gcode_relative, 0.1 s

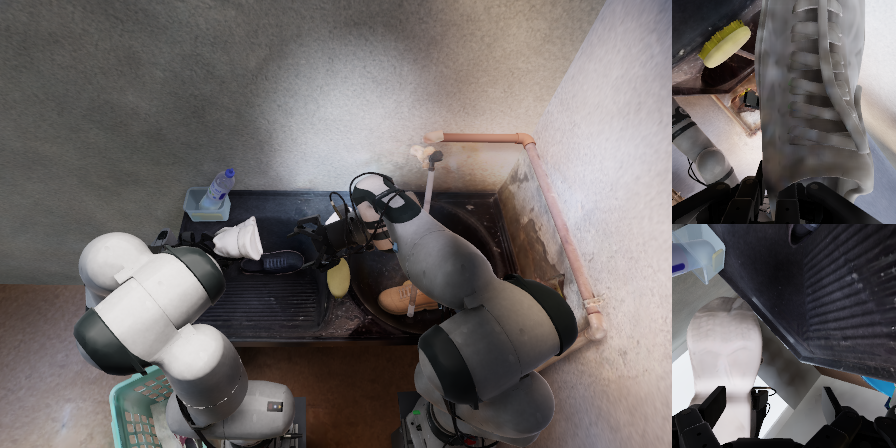R 387 132 175, -10 90 -42, -68 -37 -64, 89. L 357 268 228, 4 -100 3, 77 5 63, 14. Camera -132 36 1102, 55 -2 -84, -5 -100 -1

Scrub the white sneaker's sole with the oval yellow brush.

T1 G91 G1 X-0.5 Y-6.4 Z-4.0 A-3.2 B-1.4 C1.9 S89.2
T2 G91 G1 X-0.3 Y-0.8 Z-0.4 A-0.9 B-2.5 C-0.3 S0.0
